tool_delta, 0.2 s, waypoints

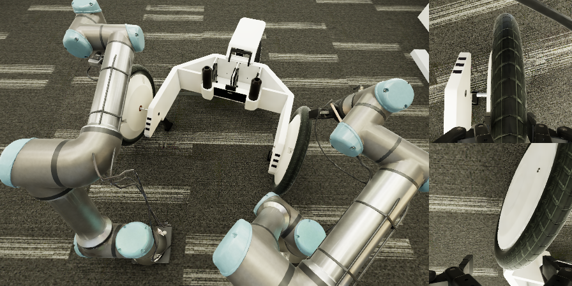R 396 646 485, -4 89 46, -100 -2 -4, 88. L -395 692 712, 1 100 -1, -96 1 29, 46. Camera 1076, 1 86 50, 100 -1 0

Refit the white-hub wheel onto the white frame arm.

L500496499500499501459
